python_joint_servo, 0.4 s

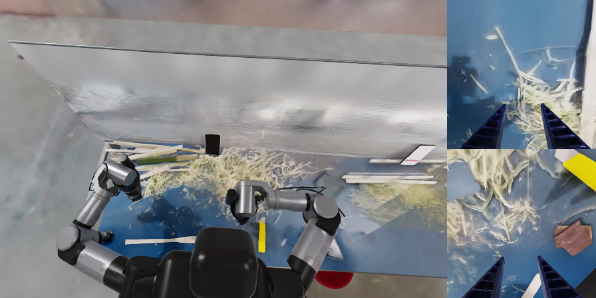R joints -82 -53 67 -123 -86 87 61, 266 -81 98, 0 -1 -100, -88 -48 0, 42. L joints -32 73 -19 -95 77 95 -41, 349 391 65, -4 2 -100, 95 32 -3, 44. Camera 75 -14 1197, 43 1 -90, 6 -100 2
right.servo_j([-1.438, -0.921, 1.162, -2.155, -1.505, 1.517, 1.063])
right.gripper.move(0.042)
left.servo_j([-0.554, 1.276, -0.323, -1.665, 1.351, 1.663, -0.712])
left.gripper.move(0.044)

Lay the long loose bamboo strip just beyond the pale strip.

right.servo_j([-1.431, -0.962, 1.147, -2.143, -1.519, 1.511, 0.993])
right.gripper.move(0.043)
left.servo_j([-0.934, 1.061, -0.514, -1.066, 1.128, 1.669, -0.533])
left.gripper.move(0.048)
